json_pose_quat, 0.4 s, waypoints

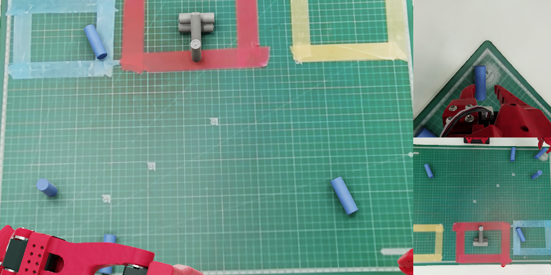R 57 243 40, 8 29 -95, 68 68 26, 24. Camera -10 1 871, 26 1 -96, 0 -100 -1
{"arm": {"position": [0.057, 0.243, 0.040], "rotation": [0.020, -0.370, -0.916, -0.152], "gripper": 0.024}}

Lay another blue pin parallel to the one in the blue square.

{"arm": {"position": [0.057, 0.243, 0.021], "rotation": [0.020, -0.369, -0.917, -0.152], "gripper": 0.023}}
